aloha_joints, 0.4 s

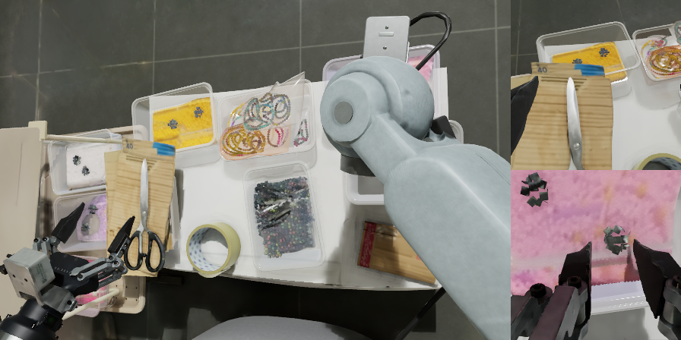R joints -1 57 -46 72 126 -40 62, 583 -195 38, 21 -4 -98, -10 -99 2, 29. L joints 82 -39 -18 -138 -60 30 -39, 412 202 216, 80 -14 -59, -15 -99 3, 92. Camera 448 -200 700, 4 33 -94, 1 -94 -33
[1.435, -0.687, -0.315, -2.400, -1.055, 0.531, -0.686, 1.00, -0.021, 0.995, -0.797, 1.257, 2.197, -0.697, 1.083, 0.31]

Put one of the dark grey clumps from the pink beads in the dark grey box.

[1.435, -0.687, -0.315, -2.400, -1.055, 0.531, -0.686, 1.00, 0.010, 1.000, -0.880, 1.229, 2.188, -0.662, 1.025, 0.00]
